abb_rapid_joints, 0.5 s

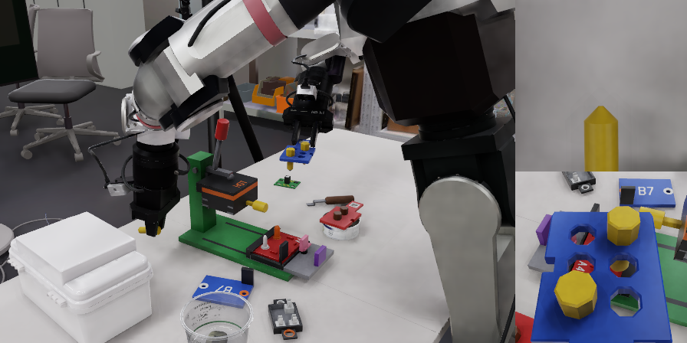R joints -48 -59 51 -75 55 -71 -21, 287 -151 197, -31 76 -58, 93 38 0, 30. L joints -62 38 -63 -63 56 56 31, 422 195 74, 14 -2 -99, 31 -95 6, 17. Camera -308 795 590, 56 -73 -39, -79 -61 0
T_ROB_R: MoveAbsJ [-48.3,-58.8,50.8,-74.8,54.7,-71.4,-20.7], vmax, fine, tool0;
T_ROB_R: g_MoveTo 29.9;
T_ROB_L: MoveAbsJ [-62.2,38.4,-63.3,-62.9,56.5,56.3,30.7], vmax, fine, tool0;
T_ROB_L: g_MoveTo 17.1;

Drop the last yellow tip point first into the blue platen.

T_ROB_R: g_MoveTo 17.9;
T_ROB_L: MoveAbsJ [-61.6,51.8,-59.6,-84.7,83.9,68.6,30.2], vmax, fine, tool0;
T_ROB_L: g_MoveTo 2.9;
